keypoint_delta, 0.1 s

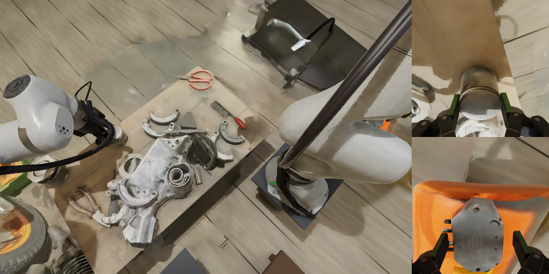R 698 772 416, 0 100 0, 95 0 -31, 91. L -349 713 313, 20 98 9, -40 0 92, 61. Camera 767, 0 92 39, 100 0 0

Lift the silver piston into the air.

R496479499504500498495501501 L499484501518500464486500538
